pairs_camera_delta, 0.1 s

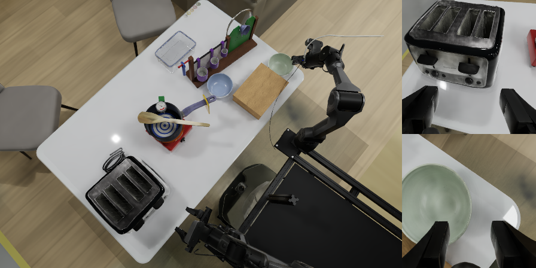R 486 -345 1164, -14 -12 98, 97 16 16, 38. L -61 314 863, -77 -22 60, 48 -83 30, 60. Camera 1154, 0 -25 -97

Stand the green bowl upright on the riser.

R: position x=-1 y=-1 z=+8 rotation rx=-0.1 ry=-0.1 rz=+0.1 grip=+1 | L: position x=+0 y=+0 z=+0 grip=+1
